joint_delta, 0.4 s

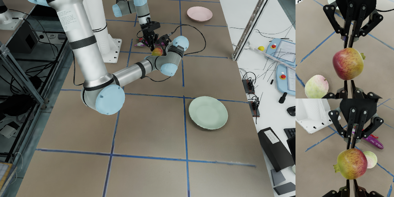R joints 48 -67 89 -48 150 -58, 445 -203 140, -25 52 -82, 76 63 17, 12. L joints -18 -141 -91 -106 -89 -30, 378 -122 143, 29 -35 -89, -77 -64 0, 11. Camera 403 -1132 1001, -3 58 -82, 100 7 1

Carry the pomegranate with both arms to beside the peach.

R516475507507517485499 L503457545495504499501
